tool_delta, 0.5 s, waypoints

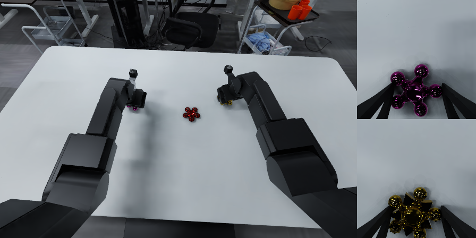R 223 563 442, -11 94 33, 95 0 31, 70. L -178 562 410, 6 94 34, 99 0 -17, 68. Base. Camera 576, 1 86 50, 100 -1 0

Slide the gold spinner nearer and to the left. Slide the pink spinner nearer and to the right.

R498500496500498500495 L498500497500498500494 B500500500
